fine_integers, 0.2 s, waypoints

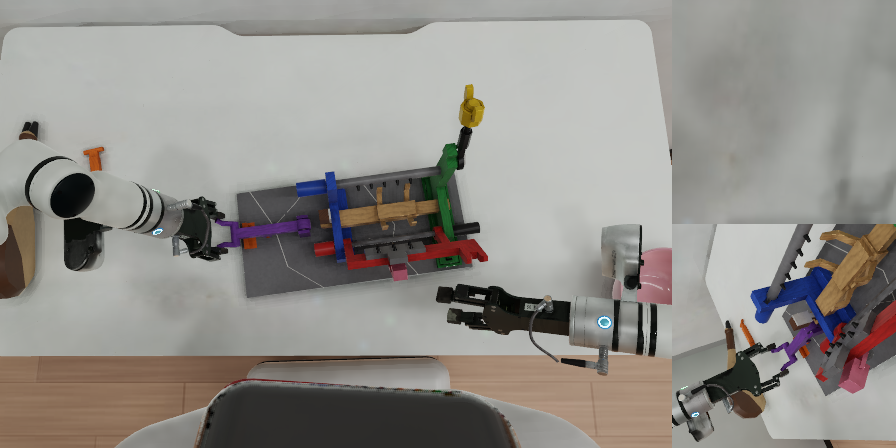R 183 -137 189, 15 89 -43, -37 -36 -86, 58. L 312 203 62, 3 -27 -96, 99 11 -1, 51. Camera 145 3 861, 22 1 -98, -2 -100 -2
18322,-13720,18949,-19633,4790,922,5775,31155,20321,6246,19449,21835,-2799,5105

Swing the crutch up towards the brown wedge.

18323,-13745,18944,-19625,4777,912,5877,31156,20320,6247,19460,21830,-2779,1253
